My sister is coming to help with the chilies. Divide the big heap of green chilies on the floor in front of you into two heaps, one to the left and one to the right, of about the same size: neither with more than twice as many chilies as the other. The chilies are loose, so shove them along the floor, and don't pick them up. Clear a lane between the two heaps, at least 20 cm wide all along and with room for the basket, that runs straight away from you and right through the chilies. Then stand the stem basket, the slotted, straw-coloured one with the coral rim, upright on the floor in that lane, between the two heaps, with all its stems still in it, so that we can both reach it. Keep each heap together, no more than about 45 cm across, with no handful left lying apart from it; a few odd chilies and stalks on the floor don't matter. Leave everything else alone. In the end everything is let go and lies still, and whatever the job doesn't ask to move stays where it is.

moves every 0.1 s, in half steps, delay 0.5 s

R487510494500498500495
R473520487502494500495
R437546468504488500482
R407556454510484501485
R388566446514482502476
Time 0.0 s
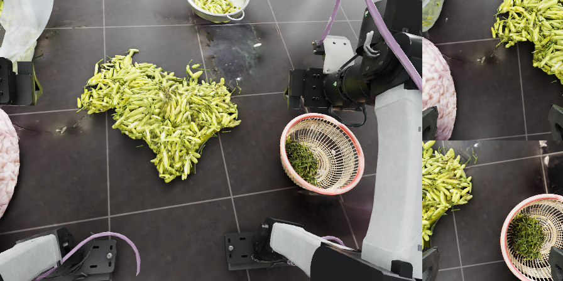C565 R563608324500589546600501499090 L422607313497589546600499508089

R387568450518484504484
R389572456520488504476
R388574462519490506484
R388572464519494506475
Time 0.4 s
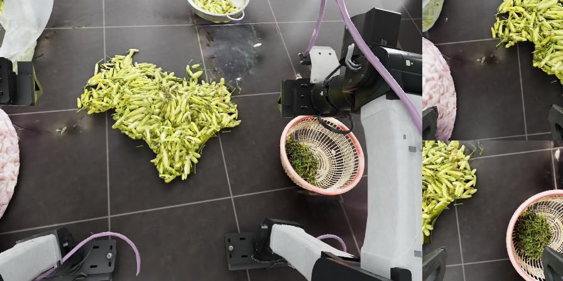C565 R557615321497590543600501505074 L422607313497589546600499508089

R387570468521496509483
R387570470521498511478
R387572472521498513486
R407576486519504512485
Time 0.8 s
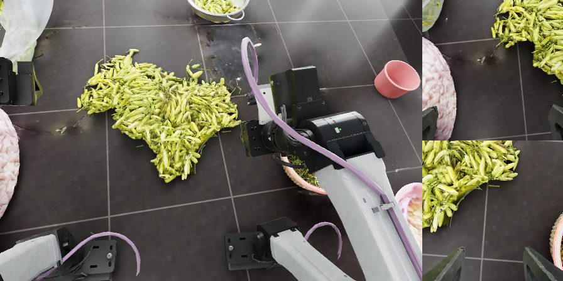C565 R536630309489589544597501524043 L422607313497589546600499508089

R426580497519508512492
R454588510516512514500
R470594516514512514500
R475580519512510516500
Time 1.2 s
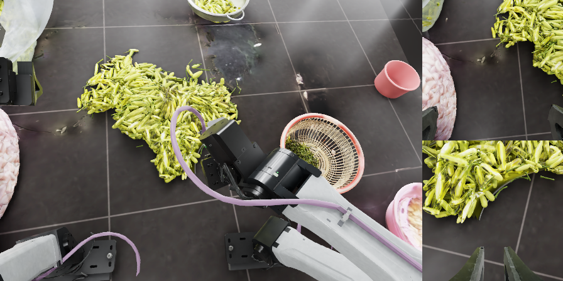C565 R516646299482587546592498539012 L422607313497589546600499508089

R473560521512508516500
R467514526516506518500
R466486528518506518500
R465468538528508520500
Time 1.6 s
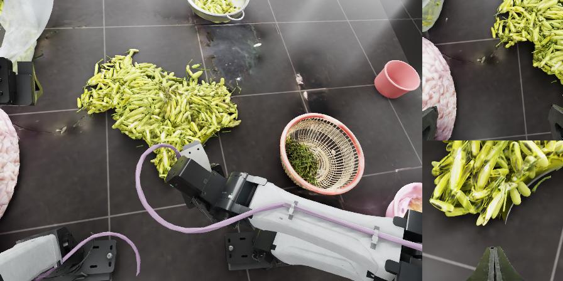C565 R508664295483586548591496541000 L422607313497589546600499508089

R468466546534512516500
R471474551538516515500
R473482555539518513500
R475488555538518515500
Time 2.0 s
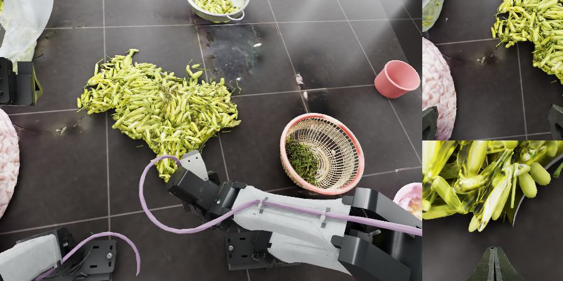C565 R508676295483586549592497538000 L422607313497589546600499508089

R473486555540518517500
R471482555540518519500
R467478554542516519500
R462476562542518519500
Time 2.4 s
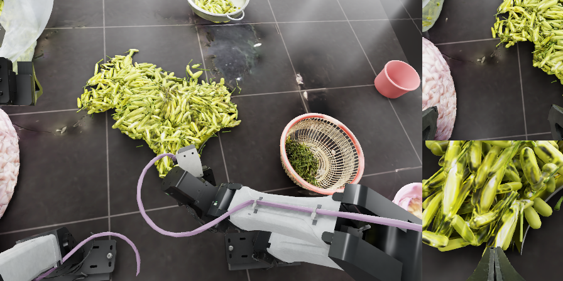C565 R502673301478576561594499535000 L422607313497589546600499508089

R459478567542520517500
R444480592546526518500
R427478616552530521500
R419478629548534520500
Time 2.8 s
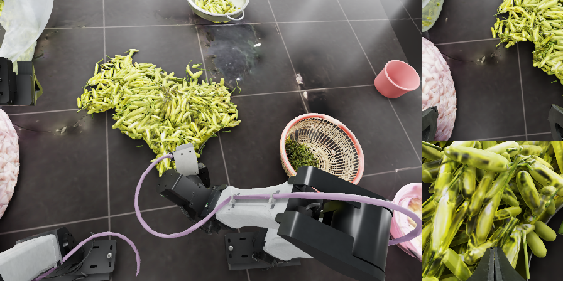C565 R500675308480565573596498528000 L422607313497589546600499508089

R427478632542538517500
R500500500500500500500
R500500500500500500500
R541500459491492495500
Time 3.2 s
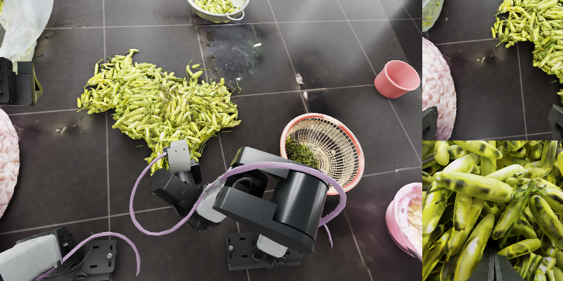C565 R494679317486552584598496520000 L422607313497589546600499508089

R519498480497498496500
R499498490
R505486478
R514474466
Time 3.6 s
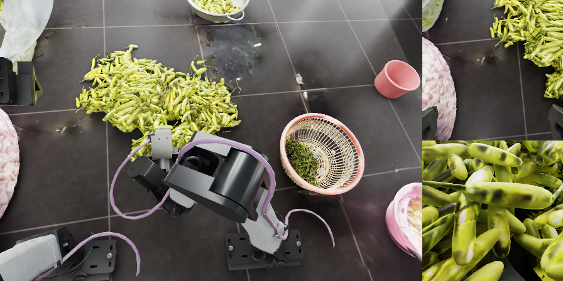C565 R487680327490543590599497512000 L422607313497589546600499508089

R514474471
R508480485
R506492497
R506496497
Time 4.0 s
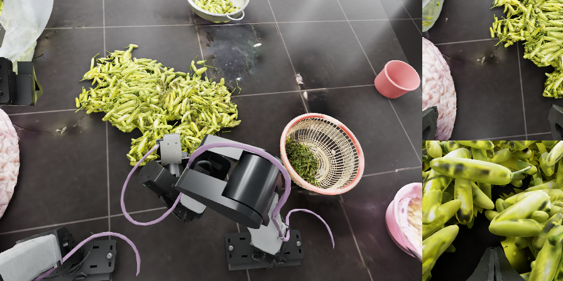C565 R492680324490545589599495513000 L422607313497589546600499508089

R504494499
R504492499
R502492500
R502492500
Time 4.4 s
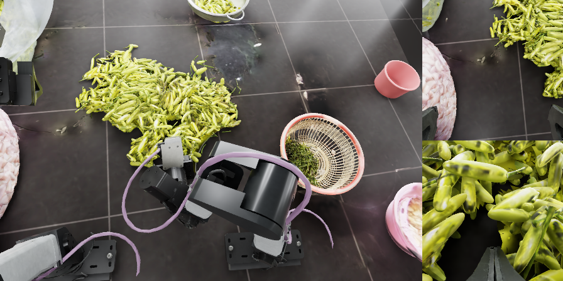C565 R492677320488546588599496515000 L422607313497589546600499508089

R500492502
R500494502
hold
hold
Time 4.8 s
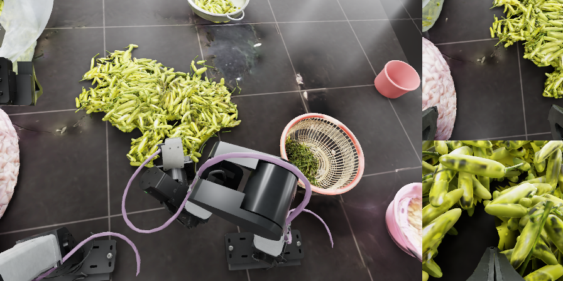C565 R493678320489546588599495515000 L422607313497589546600499508089

hold
hold
R501490508500498502500
R502478516
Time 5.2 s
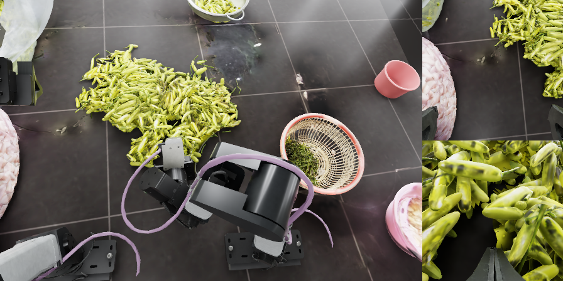C565 R493677320490545589599495513000 L422607313497589546600499508089

R507476539501494504500
R515484558501492504500
R523502575501488506500
R522508579505484507500
R546518580504486502500
R567524579502488498500
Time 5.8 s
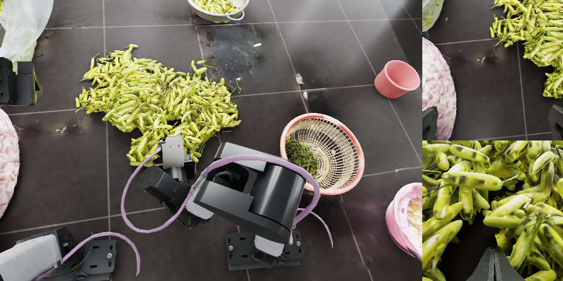C565 R493674321490544589599497513000 L422607313497589546600499508089

R589520576502490496500
R598520573503490494500
R597516566502488496500
R595516564502486496500
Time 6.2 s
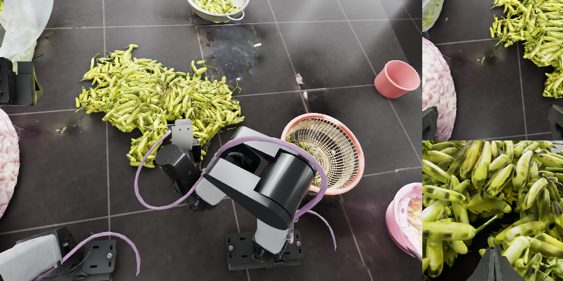C565 R497672333486542590599503514000 L422607313497589546600499508089

R587514559500486496500
R581516559500486496500
R546510538500486496500
R518510514500486496500
